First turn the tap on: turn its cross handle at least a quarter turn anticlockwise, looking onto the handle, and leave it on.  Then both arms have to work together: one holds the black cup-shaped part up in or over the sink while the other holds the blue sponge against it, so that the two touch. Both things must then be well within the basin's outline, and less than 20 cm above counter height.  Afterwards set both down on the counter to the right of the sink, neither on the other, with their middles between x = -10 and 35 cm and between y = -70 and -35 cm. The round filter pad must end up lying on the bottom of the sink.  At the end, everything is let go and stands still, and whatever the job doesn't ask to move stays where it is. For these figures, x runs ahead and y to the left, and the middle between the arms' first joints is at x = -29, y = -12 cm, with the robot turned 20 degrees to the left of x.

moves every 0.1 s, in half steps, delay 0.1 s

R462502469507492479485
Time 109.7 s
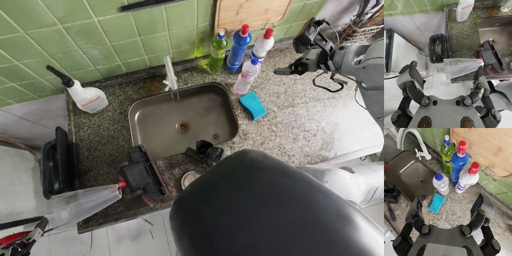C575 R571638347433558546556500583121e649636257 L388637226486561578599501517121e431649128

R424506439512482458486
R396504421516474452477
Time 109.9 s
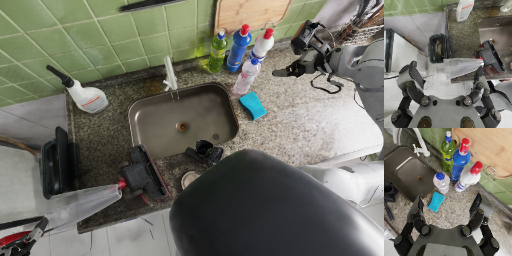C575 R564639341440566545552489585108e648634261 L388637226486561578599501517121e431649128

R396504423519476451485
R394512431520478452481
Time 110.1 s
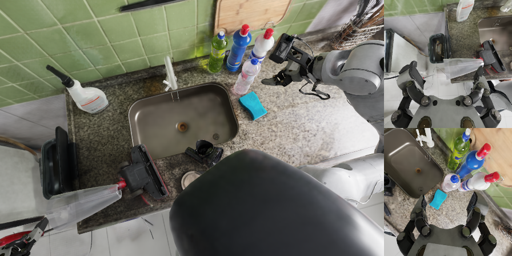C575 R555640334449573546543476587095e645632269 L388637226486561578599501517121e431649128

R390518438521480454489
R388530446521484459488
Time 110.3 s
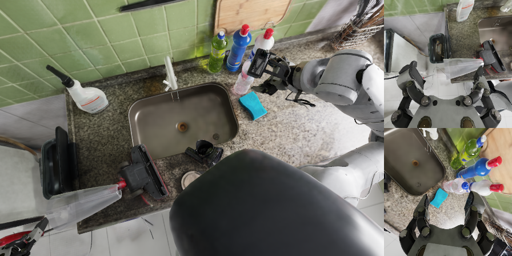C575 R546641329460577549534463586085e639629281 L388637226486561578599501517121e431649128

R385538451523488460494
R384546465530496455494e365338596
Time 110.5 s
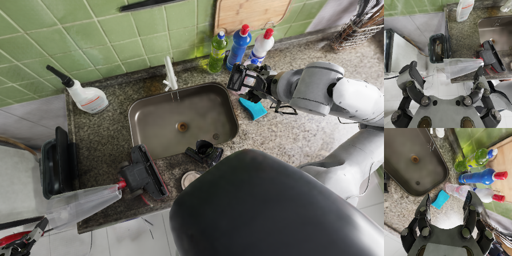C575 R536645325464579550528458587079e631622291 L388637226486561578599501517121e431649128

R377552470540498449500e316302587
R382558473541498447500e275304553
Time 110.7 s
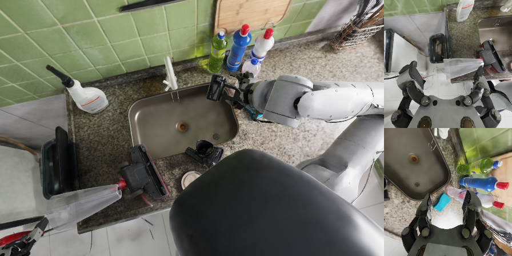C575 R525650322475577558522446581077e616608299 L388637226486561578599501517121e431649128

R386558475537498454500e251342514
R385558476533498457500
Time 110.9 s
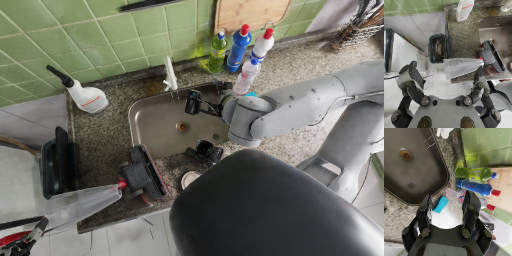C575 R514655320487573567514434574076e594592302 L388637226486561578599501517121e431649128

R387558476532498459500
R388560474530498459495e258466417
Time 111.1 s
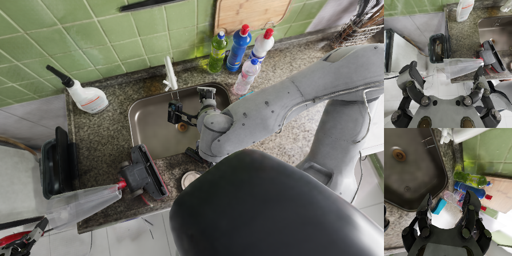C575 R503661318497566575505425566076e570584298 L388637226486561578599501517121e431649128

R392558476529498461495
R393554481531498465495
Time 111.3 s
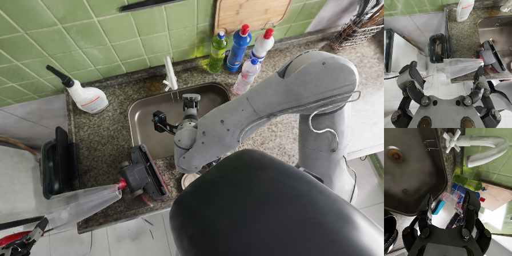C575 R492666317506559581494419559072e548583289 L388637226486561578599501517121e431649128

R400556483529500466500e330556374
R416546503526500474500
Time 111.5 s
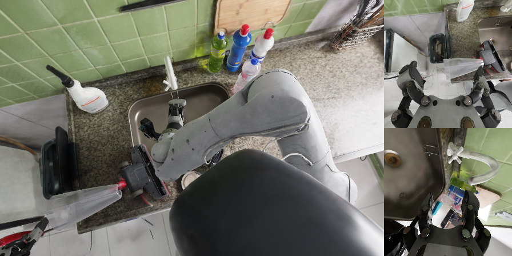C575 R483672315514550585484416552070e532588279 L388637226486561578599501517121e431649128

R429536524525498480500
R461530554520500488500
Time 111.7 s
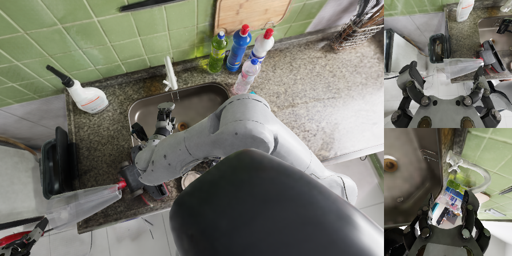C575 R476675318516541590478413544070e522595272 L388637226486561578599501517121e431649128

R479526573516500495500
R498520593512502500500
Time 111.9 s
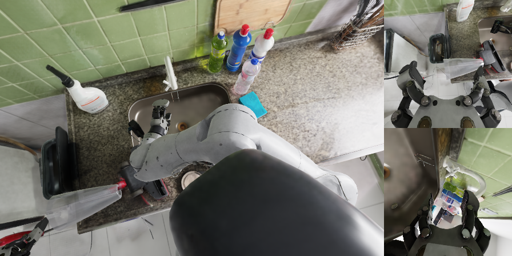C575 R473677325516535592476411538070e519600272 L388637226486561578599501517121e431649128

R504516599511502501500
R509510562506502501500
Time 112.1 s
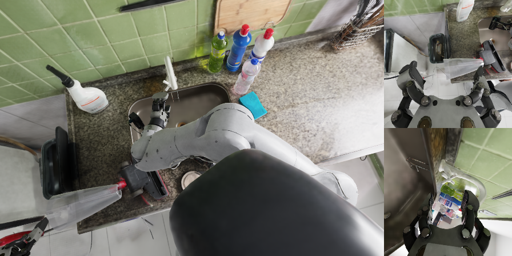C575 R473679335516532594477409535070e519603274 L388637226486561578599501517121e431649128

R507506520
hold
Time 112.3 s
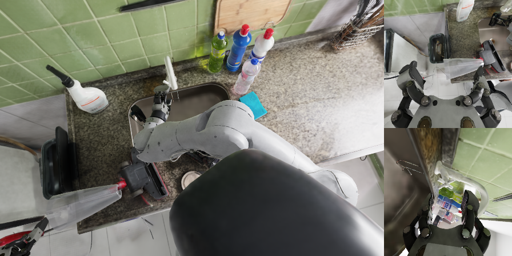C575 R473679337517531594477409534070e519605276 L388637226486561578599501517121e431649128

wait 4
R504506521
R509512542
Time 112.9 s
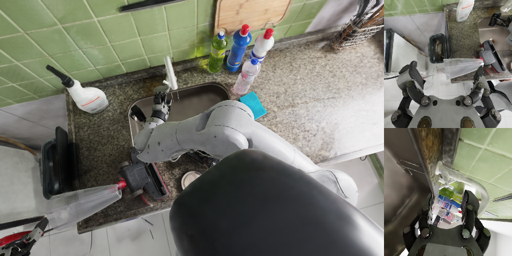C575 R473680338516531594477409534070e519605276 L388637226486561578599501517121e431649128

R515514550
R515514547
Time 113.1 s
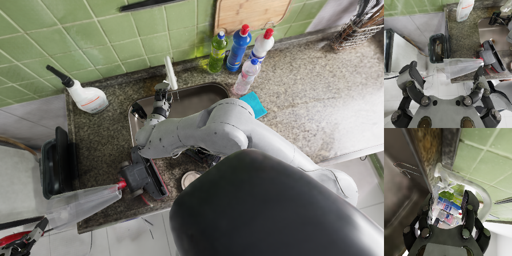C575 R474681343516531594477409534070e520607278 L388637226486561578599501517121e431649128

R511512538
R508508530
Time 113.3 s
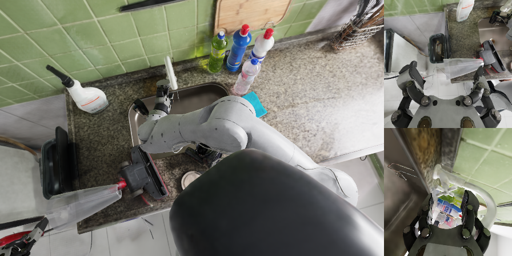C575 R475683347516531594477409534070e521608280 L388637226486561578599501517121e431649128

R505504516501502498464
R503500506503502499464
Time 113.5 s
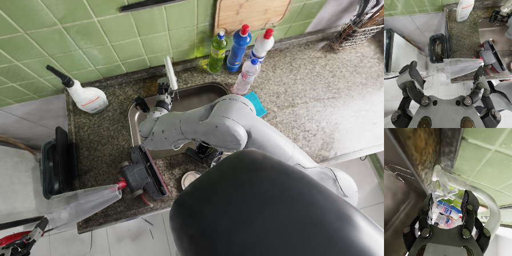C575 R476683349517531594477409534058e521609281 L388637226486561578599501517121e431649128

R500500500502500501477
R500500500500500500488
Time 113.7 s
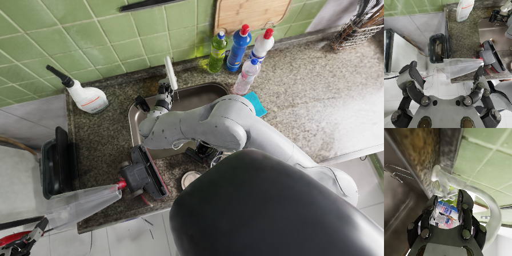C575 R476683349517530594477409534047e521609281 L388637226486561578599501517121e431649128

R500500500500500500488
R500500500500500500488
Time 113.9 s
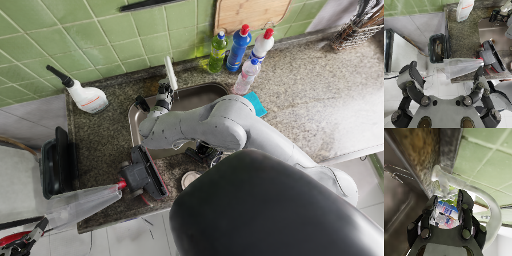C575 R476683349517530594477409534047e521609281 L388637226486561578599501517121e431649128

R498500499498490478490
R498500499497482457490
R498500499498478451490
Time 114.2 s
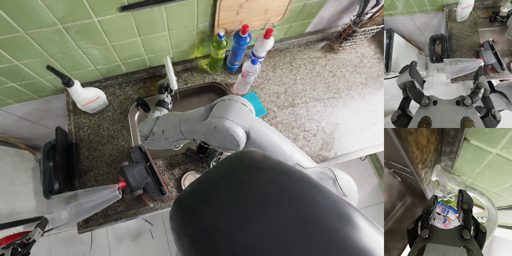C575 R476683349515529594461414533046e520609280 L388637226486561578599501517121e431649128

R497500501498478451490
R497502501497478448490e501500503
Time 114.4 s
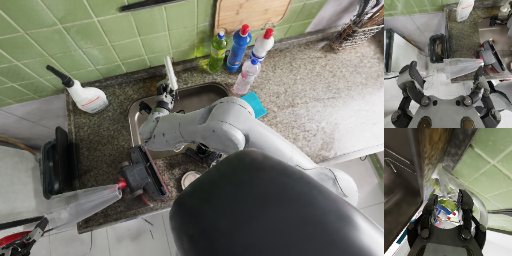C575 R475683349513527595444423530046e520608279 L388637226486561578599501517121e431649128

R497502501499478449490e505502507
R499504502498480451490
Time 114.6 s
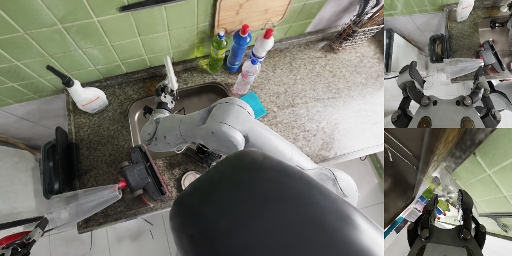C575 R475683349510525596427436524045e520608279 L388637226486561578599501517121e431649128

R499504502498480451490
R499504502499480449490
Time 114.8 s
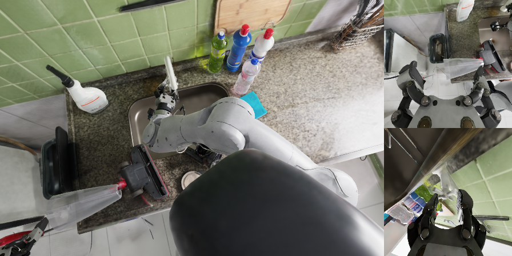C575 R475683349508524597415450519045e519608278 L388637226486561578599501517121e431649128

R499504502499480449490e506500510
R501504503501482450490e511502518
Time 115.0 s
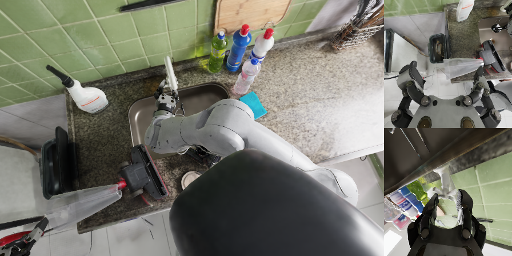C575 R475684348505522597406469512044e520608278 L388637226486561578599501517121e431649128

R502504501500482452490
R502504501500482452490
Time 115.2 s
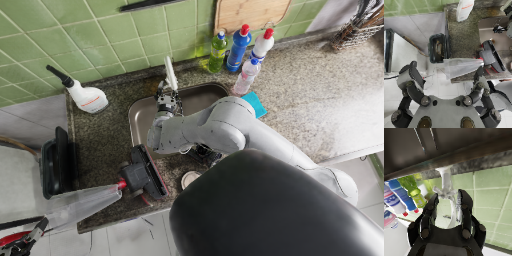C575 R475684348502521598401486505044e520607279 L388637226486561578599501517121e431649128

R501504503501482450490e509498512
R503504504502482448490e513500519
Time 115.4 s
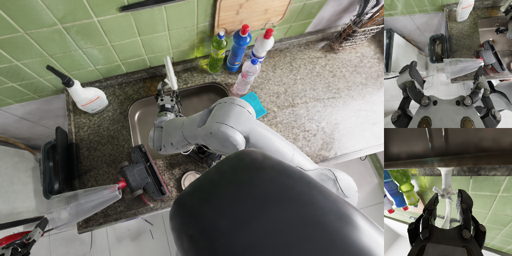C575 R475684348499521598400506498044e520607279 L388637226486561578599501517121e431649128

R503504504500484452490
R503502504500484452490
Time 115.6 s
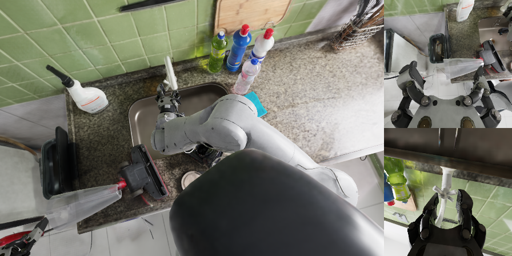C575 R475685348497521598403524492043e521607280 L388637226486561578599501517121e431649128

R503502504502482451490
R503500504502490471490e507498508
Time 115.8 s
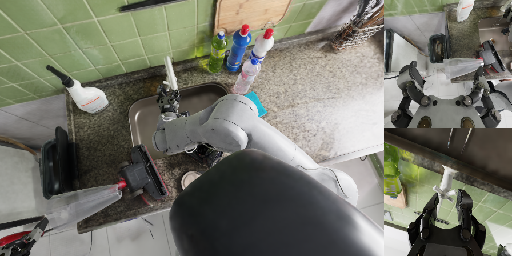C575 R475685348495521598410542486043e521606280 L388637226486561578599501517121e431649128

R503500504501498494490e508502511
hold
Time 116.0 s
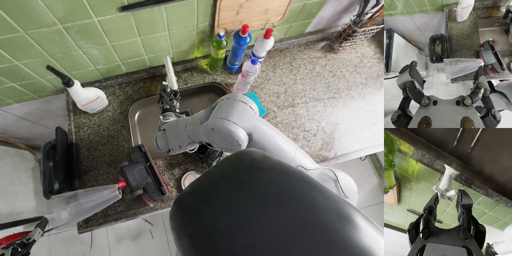C575 R475685348494521598412545485043e521606280 L388637226486561578599501517121e431649128

R503500504
R503500504
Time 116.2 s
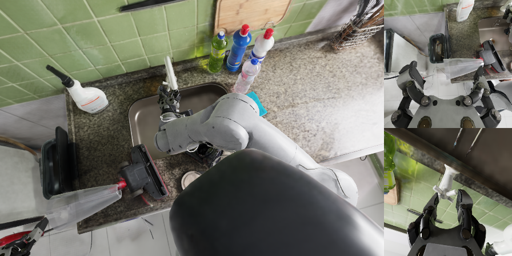C575 R475685348494521598412545485043e522606281 L388637226486561578599501517121e431649128

R503500504
R503498504
R503500504
R501500503
R503500504
R503500504
R503500504
R503500504
R503500504499500502540
R503498504499500502540
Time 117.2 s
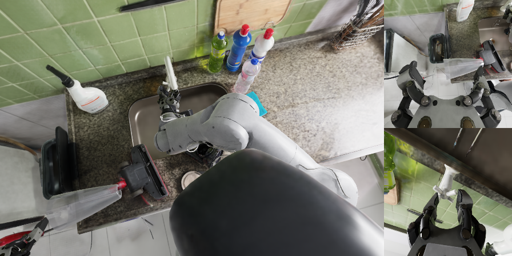C575 R475685348494521598412545485052e522606281 L388637226486561578599501517121e431649128

R502500501500500500531
R500498500500500500512
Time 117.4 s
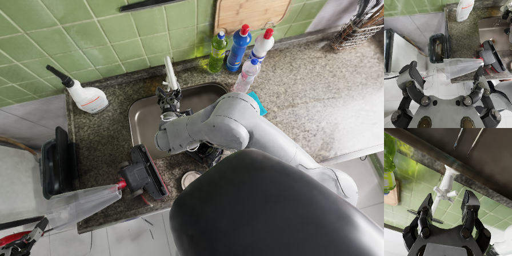C575 R475685349494521598412545485081e522606281 L388637226486561578599501517121e431649128

hold
hold
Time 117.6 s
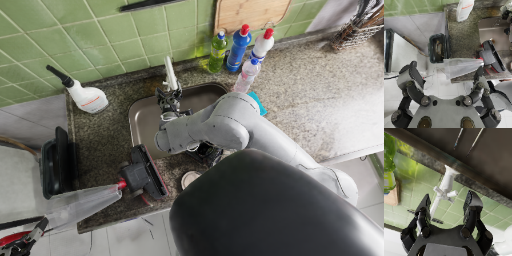C575 R475685349494521598412545485084e522606281 L388637226486561578599501517121e431649128

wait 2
R501494470
R503488442501502503500
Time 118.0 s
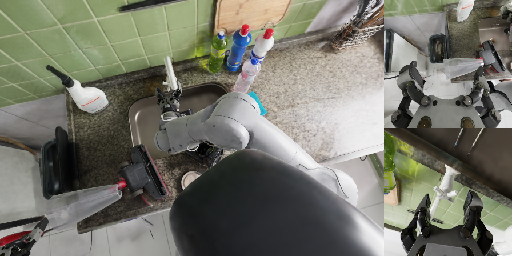C575 R476684347495521598412545486084e521605280 L388637226486561578599501517121e431649128

R500484427498512524500
R502482428494522543500
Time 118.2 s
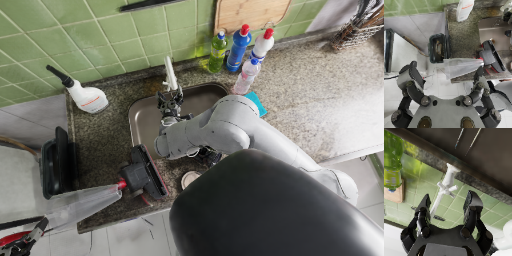C575 R477683340498522598408538490084e520603276 L388637226486561578599501517121e431649128

R503480433492532560495 Le503488490
R505480434490540570495 Le504486489
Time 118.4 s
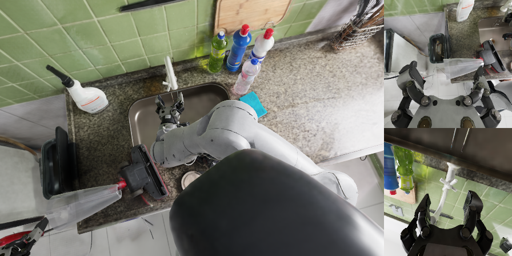C575 R478682333505526597401517501083e519601273 L387637226486561578599501517121e432648127

R506480437490544575493
R503480437491544577500
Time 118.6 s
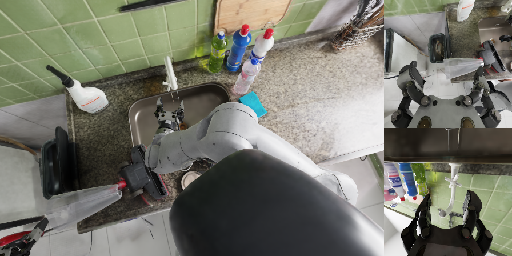C575 R480680326513532594402490517078e520599272 L387637226486562578599501517121e432648127

R509480443489544576495 L544508525489498496500
R516478447487544576500 L587518549478496490500
